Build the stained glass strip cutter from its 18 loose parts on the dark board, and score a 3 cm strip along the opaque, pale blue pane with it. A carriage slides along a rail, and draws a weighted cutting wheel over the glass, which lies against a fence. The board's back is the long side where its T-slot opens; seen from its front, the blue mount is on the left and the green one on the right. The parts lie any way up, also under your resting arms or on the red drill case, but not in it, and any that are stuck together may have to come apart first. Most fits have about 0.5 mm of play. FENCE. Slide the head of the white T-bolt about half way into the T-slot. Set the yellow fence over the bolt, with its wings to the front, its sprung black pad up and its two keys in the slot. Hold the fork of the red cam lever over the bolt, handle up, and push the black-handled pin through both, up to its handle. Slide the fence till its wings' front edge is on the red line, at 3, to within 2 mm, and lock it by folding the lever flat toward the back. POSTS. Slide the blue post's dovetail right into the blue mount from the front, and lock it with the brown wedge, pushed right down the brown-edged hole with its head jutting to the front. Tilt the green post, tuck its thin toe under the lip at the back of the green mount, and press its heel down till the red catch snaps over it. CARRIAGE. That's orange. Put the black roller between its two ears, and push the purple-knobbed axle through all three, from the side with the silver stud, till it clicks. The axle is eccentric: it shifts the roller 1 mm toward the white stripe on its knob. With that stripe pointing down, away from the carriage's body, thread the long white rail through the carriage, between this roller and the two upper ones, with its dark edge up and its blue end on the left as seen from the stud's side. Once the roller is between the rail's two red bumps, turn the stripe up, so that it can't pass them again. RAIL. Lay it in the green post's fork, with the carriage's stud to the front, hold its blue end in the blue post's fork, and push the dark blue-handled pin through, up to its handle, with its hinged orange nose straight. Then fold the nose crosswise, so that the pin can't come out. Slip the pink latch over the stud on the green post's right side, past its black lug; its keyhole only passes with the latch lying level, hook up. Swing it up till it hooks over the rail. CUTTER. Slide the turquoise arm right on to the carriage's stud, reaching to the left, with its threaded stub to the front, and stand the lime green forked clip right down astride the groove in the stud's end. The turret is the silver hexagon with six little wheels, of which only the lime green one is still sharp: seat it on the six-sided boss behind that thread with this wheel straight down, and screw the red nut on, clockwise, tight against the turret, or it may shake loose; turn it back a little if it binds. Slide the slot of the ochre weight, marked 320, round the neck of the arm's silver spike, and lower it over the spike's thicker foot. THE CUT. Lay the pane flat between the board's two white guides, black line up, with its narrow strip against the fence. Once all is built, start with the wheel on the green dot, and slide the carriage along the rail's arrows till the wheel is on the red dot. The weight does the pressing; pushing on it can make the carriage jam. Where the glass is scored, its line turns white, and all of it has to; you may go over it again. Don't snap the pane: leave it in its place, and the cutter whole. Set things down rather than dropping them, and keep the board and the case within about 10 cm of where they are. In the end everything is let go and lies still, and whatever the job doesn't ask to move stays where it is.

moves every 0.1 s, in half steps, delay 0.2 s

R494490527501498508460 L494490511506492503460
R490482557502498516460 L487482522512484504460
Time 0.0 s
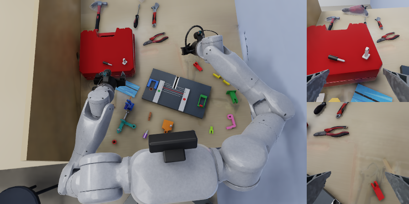C573 R547719393486583555597500525082e607674299 L452721359505558581600499495083e425705236

R490474571501500520460 L490480527514482502460
R492482545500500512479e492468525 L496488518506488501477e494496517
R488480545503496508492e490460529 L496488518506488501489e489494523
R488478557503490508500 L486478526511484508500
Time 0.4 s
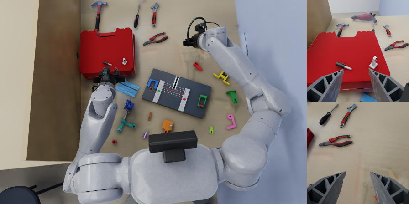C573 R545716402477580555596510526033e604672302 L449718363495553585600501505034e428707238

R484470570503490510500 L490478531513482506500
R472482544502484500500 L497476548513482508500
R464488523501478490500e471456534 L499476563510482512500
R466492509502480488500e478454527 L504476559509486509500e518502571
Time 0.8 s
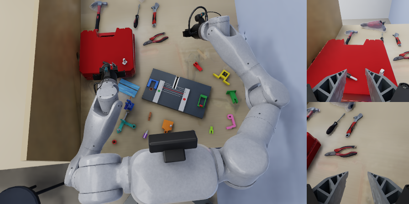C573 R542712413468578554593515534029e600666308 L446713369482545587598505518028e429707244

R479490505504484482500 L514482561501496510500e506490574
R476494497503482482500 L521488568494504513500
R471500490501482482500 L524486572494506513500
R482498496499490490500e490468513 L528492571492510513500
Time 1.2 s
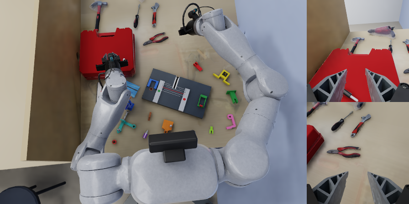C573 R536712414469581550588505546029e596659313 L447710381472541587596512525028e433708257

R490498499e497470508 L535498570488514512500
R505496505 L533498565488516512500e489458575
R502496502 L533498563488518512500e484450572
L529498565488520514500
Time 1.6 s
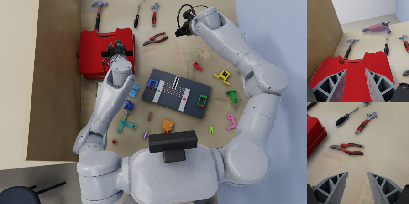C573 R533712413470583548586500552029e594654315 L453710394476546586596522516028e435703273

Re502480502 L527498554488516512500
Re502474502 L529500555488516512500
R508498503 L533502553486518510500e498438560
L526500548488516510500e494436556
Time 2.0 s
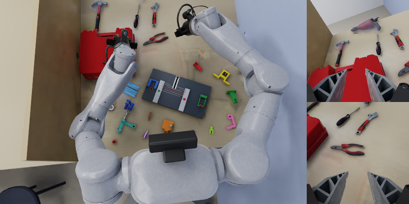C573 R533712413470583548585501552029e594653316 L460711406483552584595531500028e434694285

L510494532495508507500
L509498523495506505500
Re500474502 L517504523493510505500
Re500472502 L515500524495508505500
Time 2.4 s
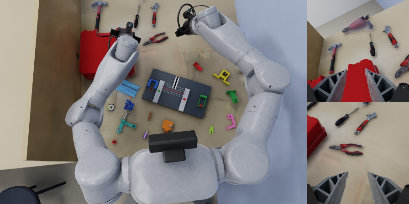C573 R533711413470583548585500552029e594651316 L464712414488557581593535489028e434684294

R504496503 L509498521497506504500e501464524
R496498499 L510500516497506504500e497464520
R496502497 L502498514497504506500
L504500513497504504500
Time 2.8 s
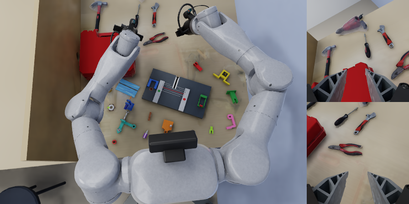C573 R534711413471582548586500552029e594648316 L467712418491560580591537482028e435678299

Re498478502 L508500513498504502500
Re498476502 L509500511497504504500
L507498509e500474512
L503498505e497480508
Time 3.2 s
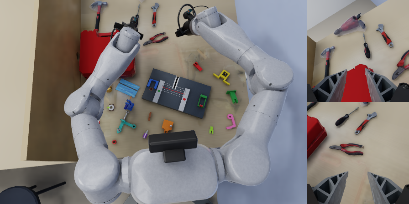C573 R533712413470583548586501552029e594647316 L468713420492561579590539479028e436675301

L493496503
L496500501
hold
Le489470507
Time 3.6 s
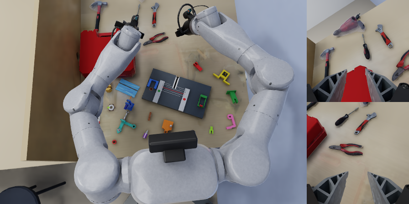C573 R533711413471583548586500552029e593646316 L469712421492561579589539478028e436672303

Le480442513
L492494503e482428516
L492494503e488424516
L485488506e494418515
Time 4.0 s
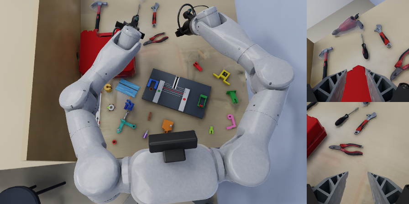C573 R533711413471583548586500552029e593645316 L470714421493562578590538478028e434666304

L477480509504496503500e498410516
L475484509e506404515
L477490505e518398517
L477494503e530390516
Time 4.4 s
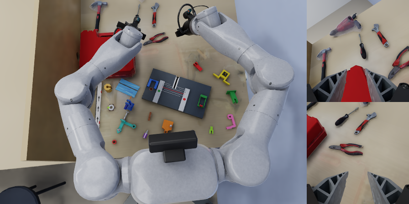C573 R533712413471583548586500552029e593645316 L472713421494562578589539476028e434655307

L469492504502494500500e540380516
L461490507504492503500e554372516
L451488507504490503500e567368513
L442484510504488503500e583362512
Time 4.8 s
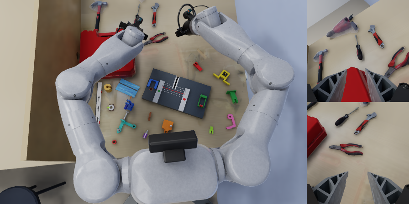C573 R533712413471583548586500552029e593645316 L476714420497563578589538473028e436647309

L432478513506486503500e598360510
L419472517508482503500e612362508
L408464521509480505500e600376504
L399456528511478506500e587388500
